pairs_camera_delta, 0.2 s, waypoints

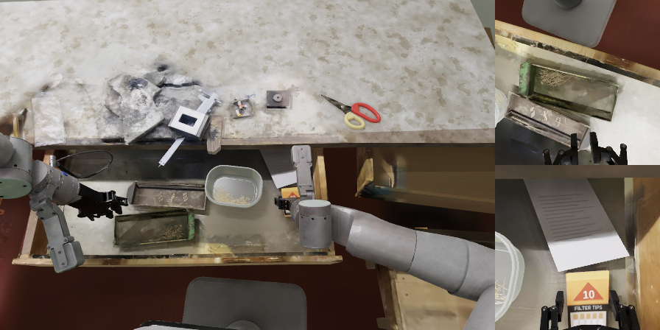R 122 92 843, -2 -8 100, 100 -4 2, 59. L -307 106 713, 26 41 88, -91 40 9, 16. Camera 843, 0 -40 -92

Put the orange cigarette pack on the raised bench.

R: position x=+0 y=+8 z=+13 rotation rx=-0.4 ry=+0.0 rz=+0.3 grip=-12 | L: position x=+1 y=+0 z=+0 rotation rx=-0.1 ry=-0.1 rz=-0.2 grip=+1
